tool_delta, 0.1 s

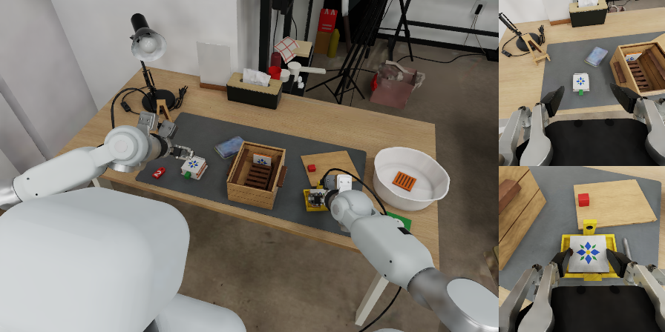R 248 943 682, -3 77 64, 100 0 5, 66. L -212 775 737, 22 75 62, 94 0 -34, 82. Camera 968, 0 75 66, 100 0 0

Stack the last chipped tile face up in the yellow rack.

R503501499500501500512 L500500500500500500501
